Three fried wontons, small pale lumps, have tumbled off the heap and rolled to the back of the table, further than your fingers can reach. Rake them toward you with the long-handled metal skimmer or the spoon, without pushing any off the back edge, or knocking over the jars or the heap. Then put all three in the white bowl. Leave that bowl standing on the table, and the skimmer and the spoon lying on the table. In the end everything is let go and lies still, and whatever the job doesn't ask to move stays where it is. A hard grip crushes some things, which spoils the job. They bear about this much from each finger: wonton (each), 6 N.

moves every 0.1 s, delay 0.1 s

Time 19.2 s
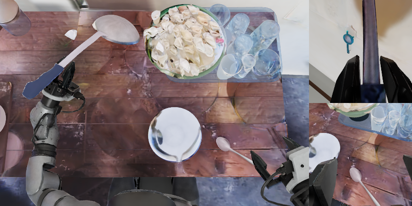C579 R564656256468558575593503537080e572650188 L441670314548465581418517555024e425676232

L516510498503501504490
L515507498503501503490e501498505
L511507496502501503490e499496503
L508506494
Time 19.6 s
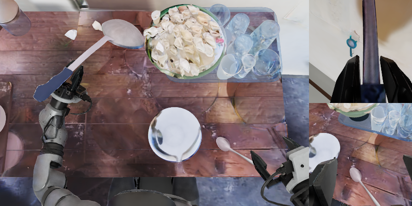C579 R564656256468558575593503537080e572650188 L445675313548465580418514556024e428678233

L504503490
L502501486
L501499480500501501490
L501497477500500501490
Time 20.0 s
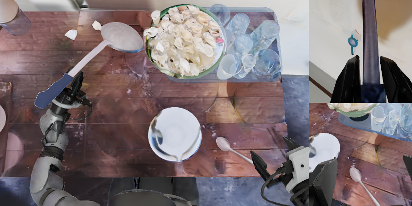C579 R564656256468558575593503537080e572650188 L444677309548464580418513555025e426677230

L500496471500499501490
L499495467
L499494464501499500490
L498494463
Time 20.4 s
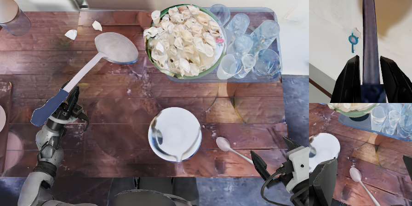C579 R564656256468558575593503537080e572650188 L441678298546466582416514552025e421674221

L497493462502499500490e489481479
L497493461502499500490e490480481
L497493460503498500490
L497494459502498499490
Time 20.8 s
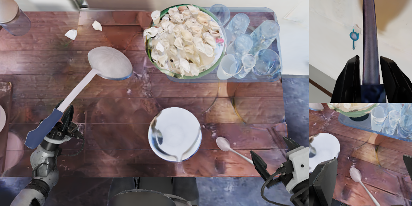C579 R564656256468558575593503537080e572650188 L437678282542467585414514548024e417667210

L497493460502499500490
L497493460502499500490
L497494460502498499490
L497495460e506494470
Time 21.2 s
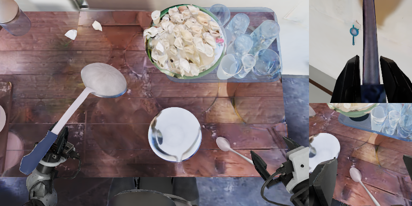C579 R564656256468558575593503537080e572650188 L434677269539468586412514545024e416663203

L500495474e506499475
L500494475503500500490
L501496470501500501490
L498498460500498500490
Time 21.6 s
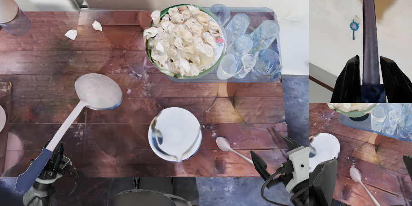C579 R564656256468558575593503537080e572650188 L432676257537467587411513543024e419661193

L497498461e516494466
L500497475e515498473
L503489486501501499490
L506481491
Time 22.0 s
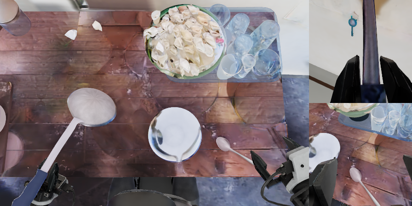C579 R564656256468558575593503537080e572650188 L429675247533466588409513539024e422657185

L509470497
L509462505
L508472506e501480497
L507486502e505494492
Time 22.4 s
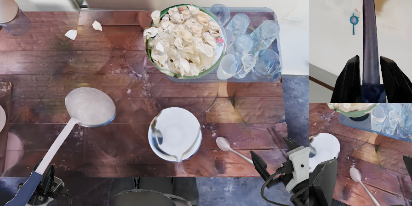C579 R564656256468558575593503537080e572650188 L431666247534467588409513540024e421650184

L505497500
L506500500
L505500499
L505501499
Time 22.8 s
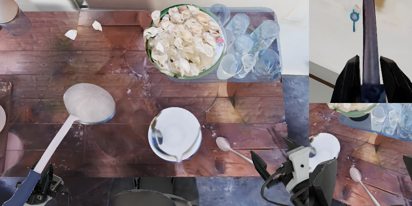C579 R564656256468558575593503537080e572650188 L431663247534465588409513540024e422649183

L504501498
L502502498
hold
hold
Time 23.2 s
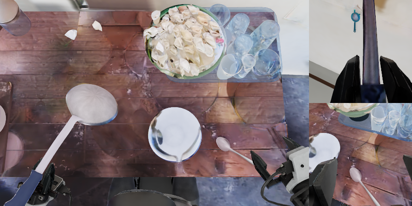C579 R564656256468558575593503537080e572650188 L432664247534466588410514541024e422648183

hold
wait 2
L501500508500499499490
L501500515501499499490
L503503527502498496490
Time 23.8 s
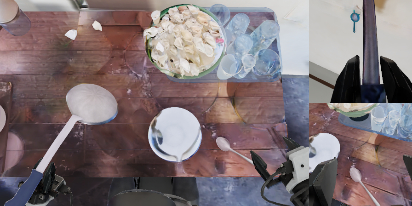C579 R564656256468558575593503537080e572650188 L432663249533465588410514540024e422651184

L504506534502497494490e495526512
L504509535500497494490e497528513
L505510536498497493490
L504510539497496492490
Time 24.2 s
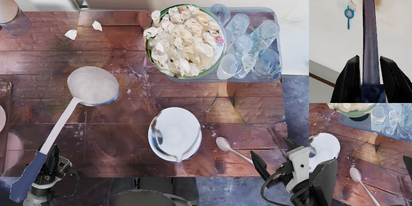C579 R564656256468558575593503537080e572650188 L433665260527460587409520537024e420658188

L504509541498496491490
L503507527498497495490
L502506527497497495490
L501503533497496493490e497512524
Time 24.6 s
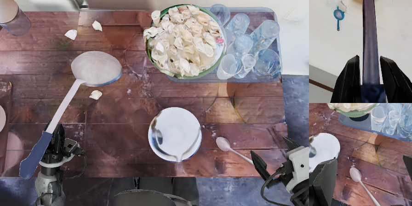C579 R564656256468558575593503537080e572650188 L434668272519460590410529532024e420667195

L501500541497496491490e497515532
L501502528497498494490
L498502528495496493490
L496498534495495492490
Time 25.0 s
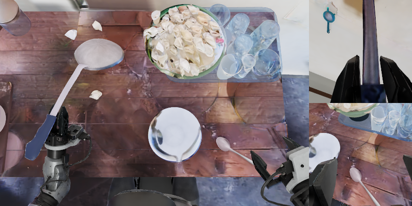C579 R564656256468558575593503537080e572650188 L435669283512462592412539527024e419671203

L497494542495495490490
L497496529497496494490
L495494528495496494490e497496524
L493490533494495493490e496492528
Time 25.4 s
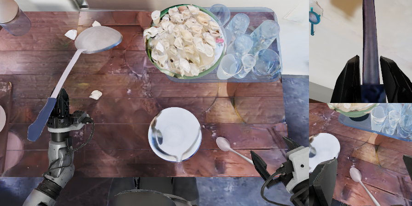C579 R564656256468558575593503537080e572650188 L434669295503467594415549519024e420674211

L492486540493495491490
L493491528495496493490
L492491528494497496490
L490486533494496496490
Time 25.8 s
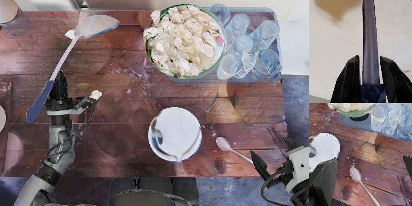C579 R564656256468558575593503537080e572650188 L432668307495477597419558509024e420673221

L489483540494496496490
L490497529496497498490
L493511517
L495514507
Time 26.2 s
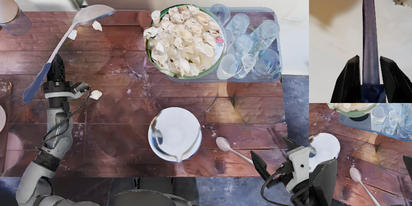C579 R564656256468558575593503537080e572650188 L430670317491486599422562501024e422673227

L497505504504500501490
L498500502505500501490
L499501500503500501490
L500499495
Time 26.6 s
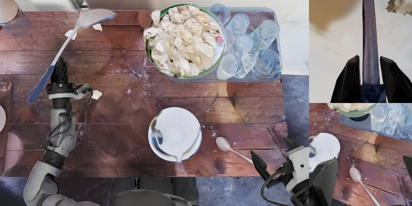C579 R564656256468558575593503537080e572650188 L430674317491484598422562503024e423676227

L502497491
L504496486501501501490
L505495483
L506494478502503501490
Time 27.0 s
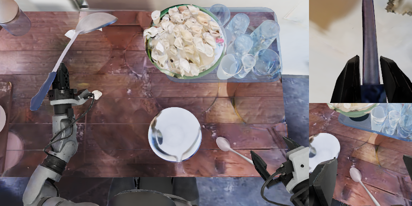C579 R564656256468558575593503537080e572650188 L431676312492483598422562504024e423676224

L506492475502503501490
L507490471503503501490
L509488469504504500490
L509488468504504500490
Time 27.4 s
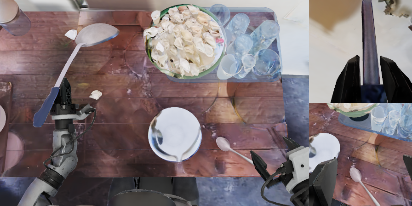C579 R564656256468558575593503537080e572650188 L433678302495485599422562505024e420674216

L509487468505504501490
L509486468505504501490
L510486468506504501490
L510486468506505501490
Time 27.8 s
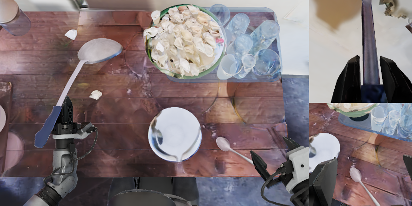C579 R564656256468558575593503537080e572650188 L435679287498486599422562507024e418669206

L509486467506505501490e497484485
L509486467506505501490
L509488466506505500490
L509491465505505500490
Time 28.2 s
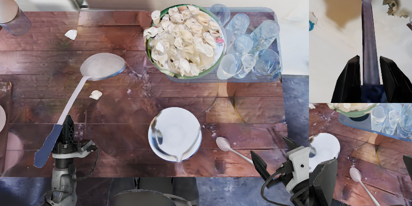C579 R564656256468558575593503537080e572650188 L437678276502485599422562511024e417665199

L509492466505505500490
L508491479505504500490
L506484487504503500490
L505479490503503500490
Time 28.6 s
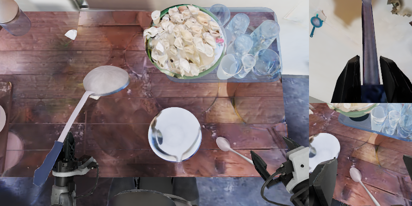C579 R564656256468558575593503537080e572650188 L438677265505482598423562515024e418659194

L503466498503502500490e496474498
L500456508504501499490e494469505
L502465510505502499490
L503479507504502499490
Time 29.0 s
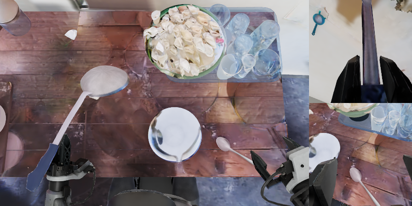C579 R564656256468558575593503537080e572650188 L438668265507483598423561516024e417653194

L500491503503500499490
L501494501
L501495501
L501495501
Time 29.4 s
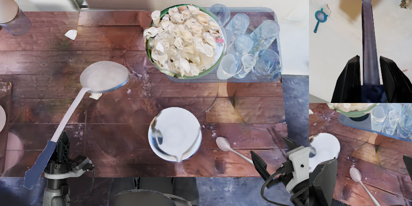C579 R564656256468558575593503537080e572650188 L438665266507481598423562517024e416650195

L501497501
L501498500
hold
hold
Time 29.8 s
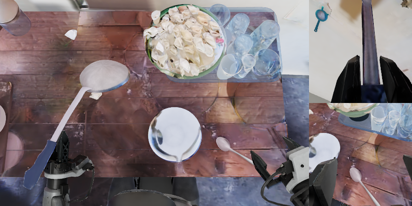C579 R564656256468558575593503537080e572650188 L438665266507480598423562518024e416651195

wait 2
L498500506501499501490
L496500513
L490504524501495503490
L484511533500491505490e501527509
L483512533500490505490
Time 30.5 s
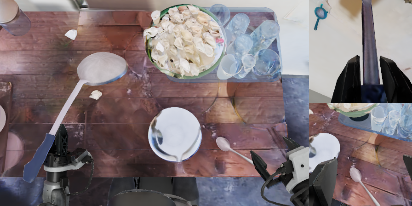C579 R564656256468558575593503537080e572650188 L437663271504476597422560518024e415654198

L483516533497492508490
L483513534496493510490
L480511537497491511490
L484510526497493507490
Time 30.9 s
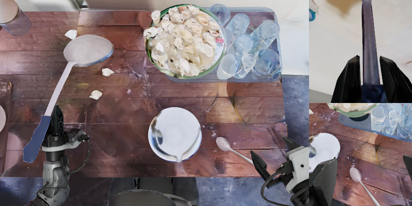C579 R564656256468558575593503537080e572650188 L431666285497475597415551510024e416662204

L482506525496495508490
L480500528495497511490
L475495535495496513490
L479494526497496509490
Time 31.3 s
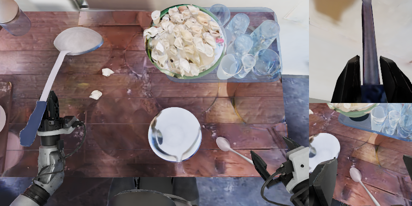C579 R564656256468558575593503537080e572650188 L427668293496479598410542506024e415664209

L478497526497499507490
L476499530496502507490
L476498529496501506490
L483510516497499503490
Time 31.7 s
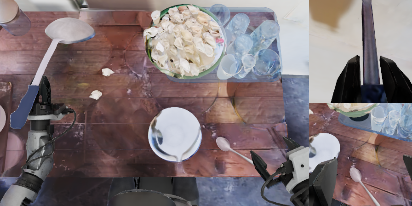C579 R564656256468558575593503537080e572650188 L420667304501483599406533506024e415664215

L490519506
L492517503
L494512502
L494506500
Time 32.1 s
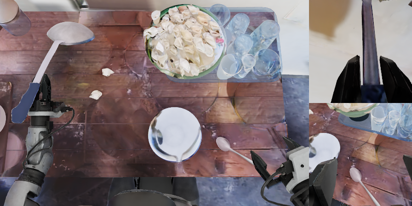C579 R564656256468558575593503537080e572650188 L419675305501485599406533506024e417667216

L494506497
L493503491
L493502486
L493499481
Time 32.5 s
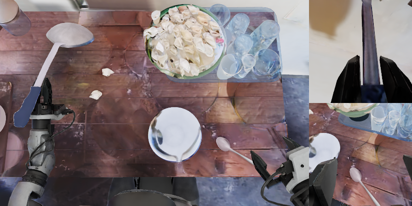C579 R564656256468558575593503537080e572650188 L419677303501483599406532507024e417669215

L493496478e494482487
L492494472500498500490e493479484
L493490467502498499495
L493492464
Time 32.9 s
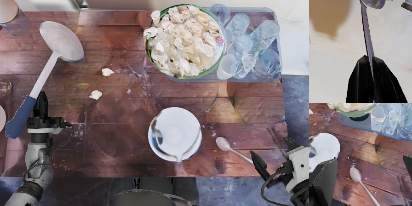C579 R564656256468558575593503537080e572650188 L418679292502487599405531506005e415663209

L493489465503499499500
L493490465503499500500
L493490464503498500497
L493491464503498500497
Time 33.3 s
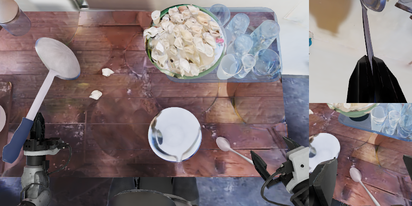C579 R564656256468558575593503537080e572650188 L417679278501489599406532505004e415656201

L493492463503498500497
L494493477503498501497
L494494477502498501497
L494497471
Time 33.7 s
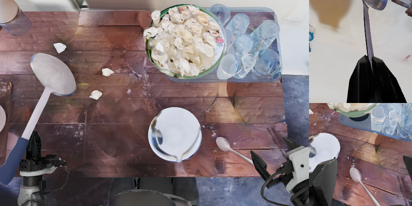C579 R564656256468558575593503537080e572650188 L417677265502486599406532506004e417652193

L492498461
L493499463
L494499476
L495492484e509490485
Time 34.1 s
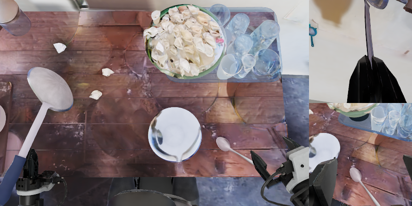C579 R564656256468558575593503537080e572650188 L415676253500485599406533505003e420648186

L496485487e509482487
L496473495
L497463507
L496473508
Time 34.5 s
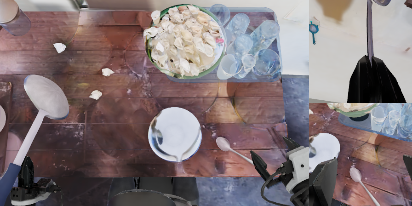C579 R564656256468558575593503537080e572650188 L415670250501487599405532505003e422643183

L495486505
L495498502
L494502499499497500498
L494502499498497500498
